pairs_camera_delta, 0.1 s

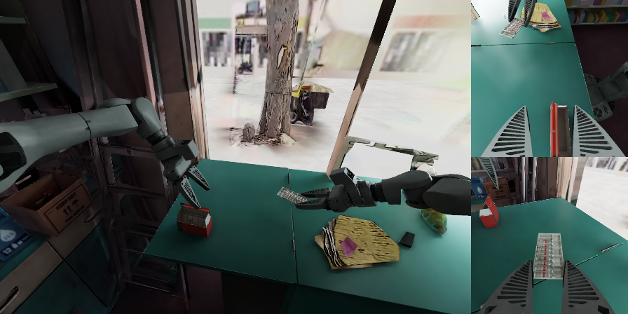R 260 168 739, -65 26 72, 58 -44 68, 59. L -120 139 675, 48 79 37, -23 52 -82, 83. Base. Camera 644, 0 -84 -54

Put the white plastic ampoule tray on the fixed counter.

R: position x=+34 y=-7 z=+22 rotation rx=-0.1 ry=+9.1 rz=+6.1 grip=-6 | L: position x=-49 y=+1 z=-2 rotation rx=+0.7 ry=-1.0 rz=+3.0 grip=+1 | base forward=+0 left=+0 turn_left=+0.0
